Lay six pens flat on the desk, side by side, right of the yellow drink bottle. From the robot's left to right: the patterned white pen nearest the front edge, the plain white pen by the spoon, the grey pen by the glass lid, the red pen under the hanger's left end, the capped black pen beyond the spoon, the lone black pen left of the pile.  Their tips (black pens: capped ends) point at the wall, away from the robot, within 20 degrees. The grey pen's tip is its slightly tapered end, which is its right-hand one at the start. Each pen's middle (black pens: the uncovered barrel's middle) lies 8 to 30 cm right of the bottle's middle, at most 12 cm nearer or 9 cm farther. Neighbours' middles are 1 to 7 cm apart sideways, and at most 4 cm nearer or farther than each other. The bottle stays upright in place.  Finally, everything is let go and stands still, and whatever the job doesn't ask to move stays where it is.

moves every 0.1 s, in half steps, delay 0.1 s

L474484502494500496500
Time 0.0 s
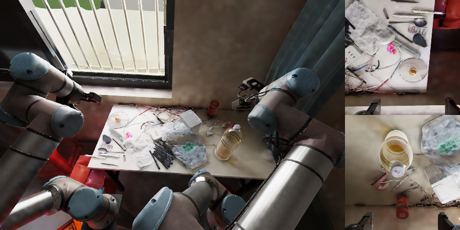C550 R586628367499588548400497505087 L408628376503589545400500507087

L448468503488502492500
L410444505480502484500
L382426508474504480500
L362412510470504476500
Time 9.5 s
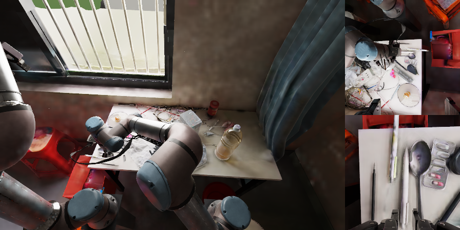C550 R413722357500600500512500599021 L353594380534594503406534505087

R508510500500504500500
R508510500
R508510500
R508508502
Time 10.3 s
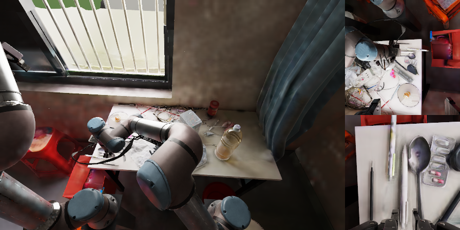C550 R414723357500600500514500599021 L353594380534594503406534505087

R504510500
R504510500
R504510500
R504512500
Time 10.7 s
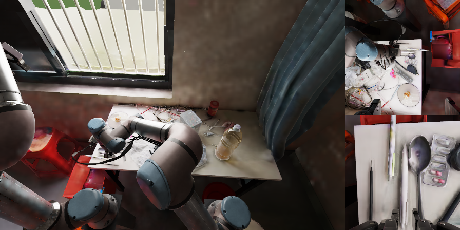C550 R414724357500600500514500599021 L353594380534594503406534505087

R502512500
R502512500
R502512500
R504512500
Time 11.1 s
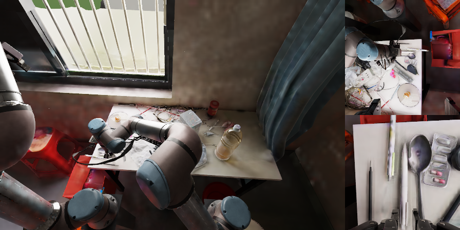C550 R414725357500600500514500599021 L353594380534594503406534505087

R504510498
R504510498
R504510500
R502510500
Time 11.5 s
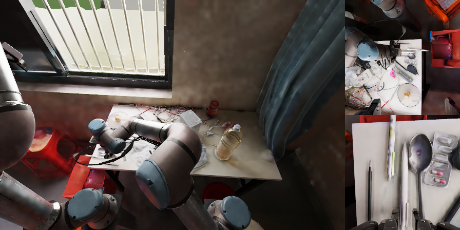C550 R415726357500600500514500599021 L353594380534594503406534505087

R502510500
R502510500
R502510500
R504510500
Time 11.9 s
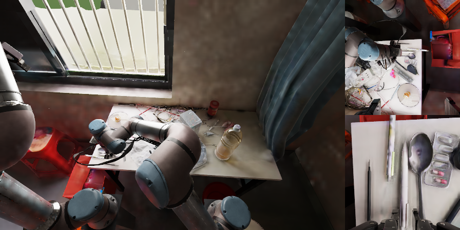C550 R414727357500600500514500599021 L353594380534594503406534505087

R504510498
R504512498
R504512500
R502512500
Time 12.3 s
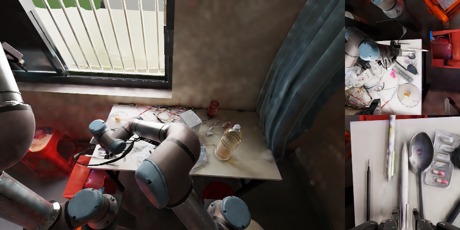C550 R415728357500600500514500599021 L353594380534594503406534505087

R502512500
R502510500
R504510500
R504510498
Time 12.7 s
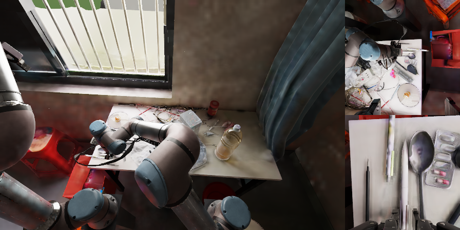C550 R414729357500600500514500599021 L353594380534594503406534505087

R504512498
R504512498
R502512500
R502512500
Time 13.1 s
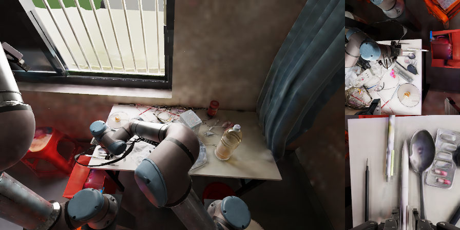C550 R415730357500600500514500599021 L353594380534594503406534505087

R502512500
R502510500
R504510500
R504510498
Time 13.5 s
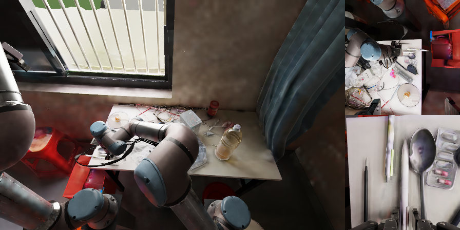C550 R414731357500600500514500599021 L353594380534594503406534505087

R504512498
R504512498
R502512500
R502512500
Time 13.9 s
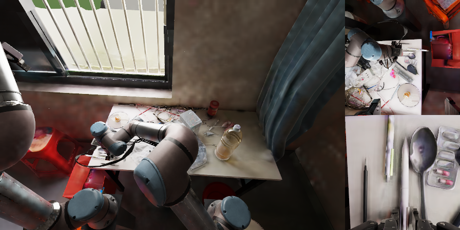C550 R415732357500600500514500599021 L353594380534594503406534505087

R502510500
R502510500
R504512500
R500500500
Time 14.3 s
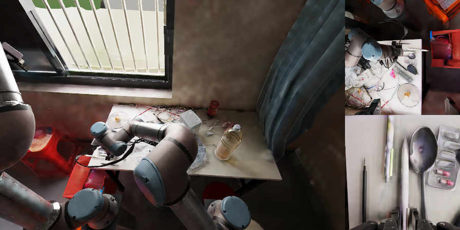C550 R414733357500600500514500599021 L353594380534594503406534505087

hold
R502498500
R502496498
R502494498
R502494498
R500494500
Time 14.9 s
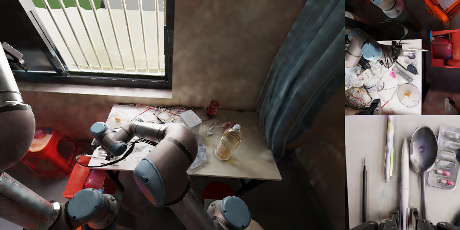C550 R414733357500600500514500599021 L353594380534594503406534505087

R500496500
R500496500
R500496500
R500494500
R500494500500500502479
R500494500500500502479
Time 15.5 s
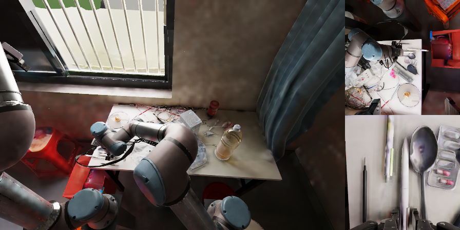C550 R415732357500600500514500599021 L353594380534594503406534505087

R500494500502500502479
hold
R502498500500500500490
R502498500500500500490
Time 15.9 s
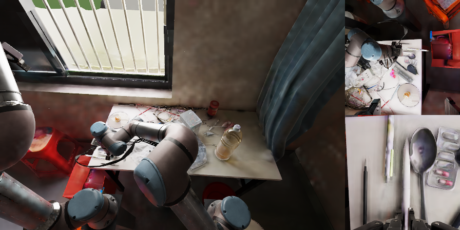C550 R414732357500600501514500599010 L353594380534594503406534505087

R502500500500500500490
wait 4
R502480500
R502462500
R504432498
R504406498
